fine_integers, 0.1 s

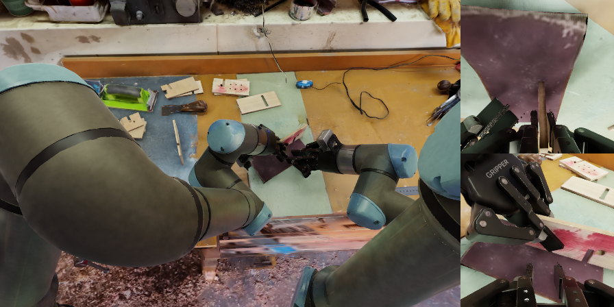R 478 -227 22, 45 54 -71, 77 -64 0, 28. L 520 -197 34, 35 -61 -71, 87 49 0, 13. Camera 100 4 742, 48 -5 -87, -6 -100 2
47847,-22657,2166,-23912,-11157,-9888,2763,51980,-19700,3395,12235,20877,-4993,1281

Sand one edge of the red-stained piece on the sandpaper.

47848,-22658,2186,-23913,-11166,-9882,2827,51813,-19353,2827,11417,19555,-5825,1256
